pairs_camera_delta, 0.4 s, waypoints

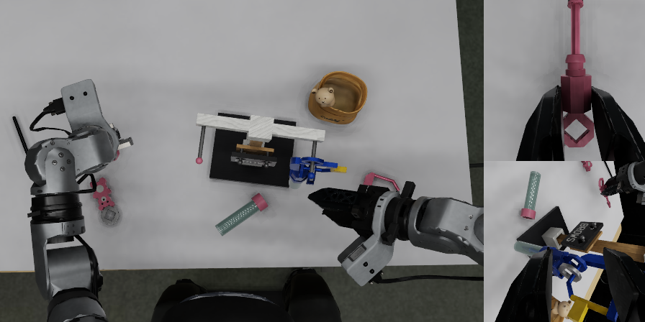R 108 59 844, -75 -9 66, -52 -53 -67, 38. L -216 -39 1004, -9 -15 99, 95 -31 4, 22. Camera 1028, 0 -18 -98

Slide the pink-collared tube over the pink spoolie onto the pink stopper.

R: position x=-44 y=+3 z=+16 rotation rx=-11.4 ry=+22.9 rz=+15.9 grip=+1 | L: position x=+0 y=-1 z=+0 rotation rx=+0.1 ry=+0.0 rz=+0.0 grip=-22
